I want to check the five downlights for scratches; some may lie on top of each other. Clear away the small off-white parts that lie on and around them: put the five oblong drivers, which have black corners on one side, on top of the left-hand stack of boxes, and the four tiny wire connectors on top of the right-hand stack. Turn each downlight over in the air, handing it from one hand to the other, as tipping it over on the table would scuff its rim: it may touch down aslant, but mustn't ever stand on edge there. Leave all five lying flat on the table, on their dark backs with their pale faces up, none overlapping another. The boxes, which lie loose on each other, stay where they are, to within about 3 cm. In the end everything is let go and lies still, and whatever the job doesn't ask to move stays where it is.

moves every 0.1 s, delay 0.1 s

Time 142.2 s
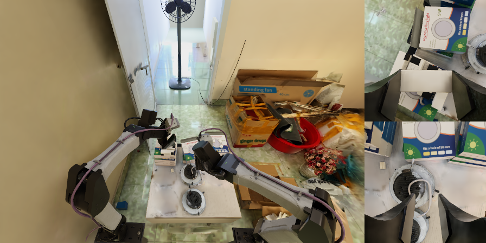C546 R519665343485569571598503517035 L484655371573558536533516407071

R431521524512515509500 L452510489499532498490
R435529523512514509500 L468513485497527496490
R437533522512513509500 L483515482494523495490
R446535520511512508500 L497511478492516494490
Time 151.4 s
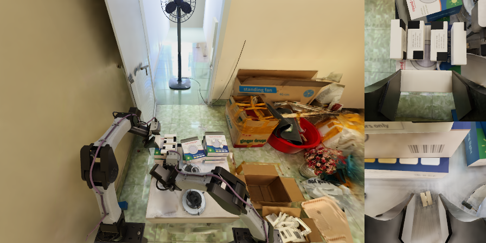C546 R485705352502558581600501497035 L467667373581558505499510400071

R502508501 L500526500493500501490
R502508501498500498471 L500516499496500501490
R502508501498500498471 L499513499496500501490
R497490499499499502485 L500512499497500501490
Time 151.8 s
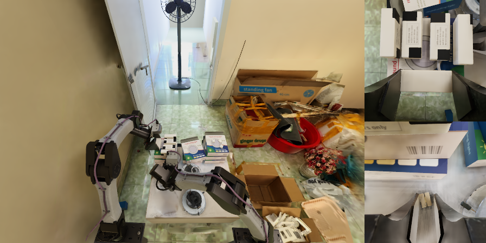C546 R485705352503557582600500496016 L467673373581559501499504400071

R494473497501499506500 L500511499497500501490
R494460496502499508500 L500508499498500500516
R494448495503499511500 L499508499498500500516
R505435490503498509490 L499492498503500500513
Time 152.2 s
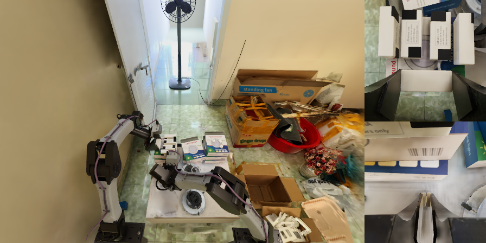C546 R484704352503557582600501496011 L467674373581559500499503400079

R517429486503498507490 L499476497507500500500
R533425485502498502491 L499459495512500499500
R544423486502498499491 L498443492517500499500
R555426492501497498491 L509447477515497502500
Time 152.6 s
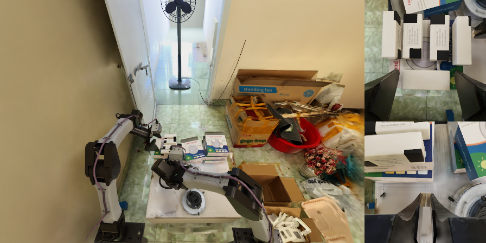C546 R488685350498553585600509497011 L467669373581558503499507400086

R563431497501497497491 L519463464511493505500
R570444510501497498491 L534485450503489507500
R569455518502495499491 L540497449500485509500
R570473524502494498491 L541501454498480509500
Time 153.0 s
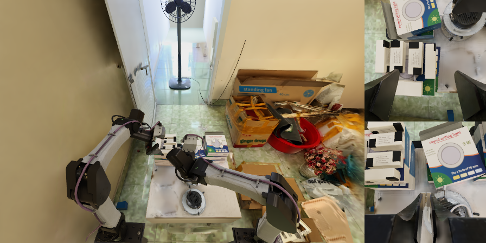C546 R506664352499550586599510495011 L476657356580560508499514401086

R566481529504492499491 L539500458498477509500
R562482534506491500491 L539500462499474508500
R558479537508490502491 L539501463499472508500
R549477537509490503491 L538513464498471508500
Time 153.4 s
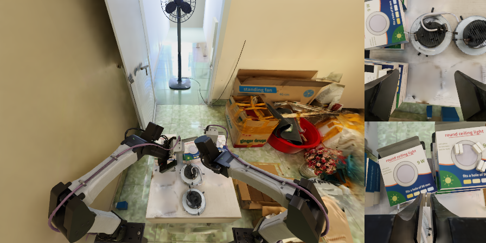C546 R533664363504552585600505492011 L493658334572569509507506400086

R541478535509490502491 L538523467498470509500
R518497525504489500491 L536540472498469509500
R501517517499489499491 L536549477499469509500
R490520509498490499491 L534552485500470507500
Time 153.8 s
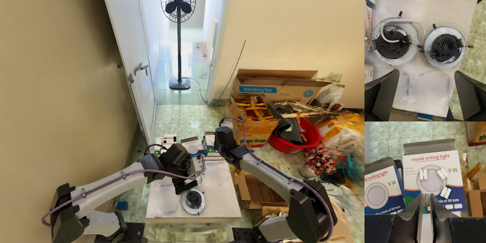C546 R549664374505551586600504492011 L508666314561578512520500402086

R488517504498491499491 L532548489501472505500
R491501502501493501491 L525537498503476503500
R493491503504494502491 L519531503504481502500
R493490503504495502491 L511522510505485501500
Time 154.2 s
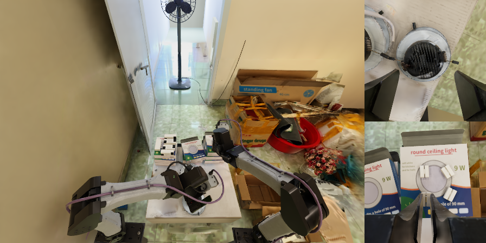C546 R548672375503556583600501496011 L516682304548586516536497407086

R493490503504495502491 L507514514506489500500
R493490504504495502491 L505507515507492498500
R494490504504495502491 L504504515507494498500
R494490504504495503491 L504503515507495498500
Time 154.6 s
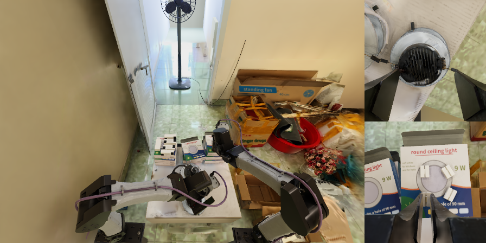C546 R548672375503556583600501496011 L517686303545588518542496409086

R493490503504495503491 L503504514507495498500
R493490503504495503491 L503504514507495498500
R493490503505495502491 L503504514507496499500
R493490503505496502491 L502504514507496499500
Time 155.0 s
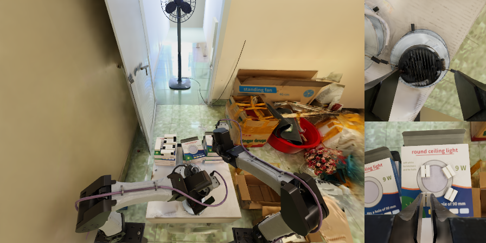C546 R548672375502556583600501497011 L518686303545587518543496410086

R493490503504496502491 L502504514507496499500
R495490503504496502491 L502504514507496499500
R495490503504496502491 L502504514507496499500
R495491503504496502491 L502504514507496499500
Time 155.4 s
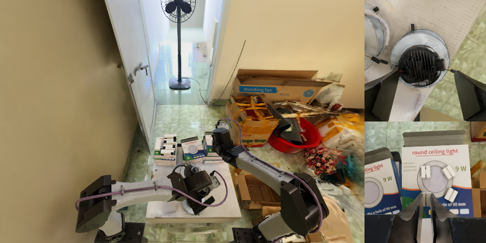C546 R548672375502556583600501497011 L518686304546587518543496410086

R495490503504496502491 L501504512506496499500
R495490503504496502491 L500503509505497500500
R495491503504496502491 L501501506503498500500
R494490503504496502491 L501500505
